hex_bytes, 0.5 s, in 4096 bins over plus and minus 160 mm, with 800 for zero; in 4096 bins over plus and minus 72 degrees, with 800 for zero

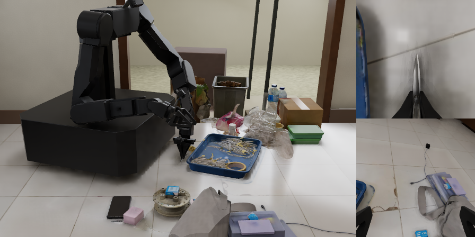R 53 573 1509, 88 35 -31, -23 -27 -94, 99. L 24 859 1803, -8 96 -27, -95 0 30, 7. Camera 876, 0 34 94, 100 0 0

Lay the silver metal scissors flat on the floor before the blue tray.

80080080080080080001D8097E0811800800800FBC
